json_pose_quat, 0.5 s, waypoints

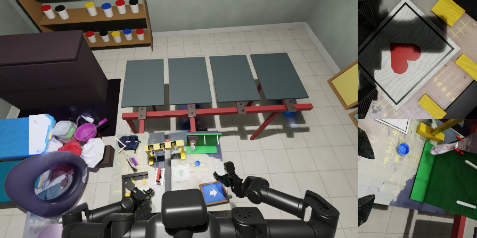R 311 -263 162, 55 17 -82, 29 -96 -1, 63. L 171 248 -10, 0 -1 -100, 74 -68 0, 90. Camera 66 -2 1351, 48 0 -88, -4 -100 -2
{"right": {"position": [0.311, -0.263, 0.162], "rotation": [0.047, -0.943, -0.139, -0.298], "gripper": 0.063}, "left": {"position": [0.171, 0.248, -0.010], "rotation": [0.002, 0.916, 0.401, -0.003], "gripper": 0.090}}

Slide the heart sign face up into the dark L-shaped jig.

{"right": {"position": [0.310, -0.263, 0.161], "rotation": [0.049, -0.944, -0.138, -0.296], "gripper": 0.062}, "left": {"position": [0.179, 0.255, -0.010], "rotation": [0.002, 0.904, 0.428, -0.002], "gripper": 0.089}}
